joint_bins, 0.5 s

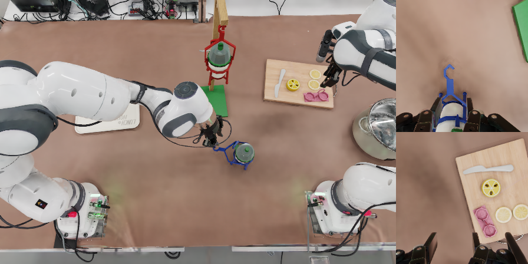R joints -8 -24 15 -143 8 121 -63, 415 -460 267, 0 1 -100, 92 -40 0, 50. L joints -30 20 -37 -126 -5 159 -125, 225 -52 128, -11 -31 -94, 92 -40 3, 35. Camera -92 24 1045, 36 1 -93, 0 -100 -1

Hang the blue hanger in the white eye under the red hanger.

128 128 128 128 128 128 128 150 134 133 123 124 123 140 132 106
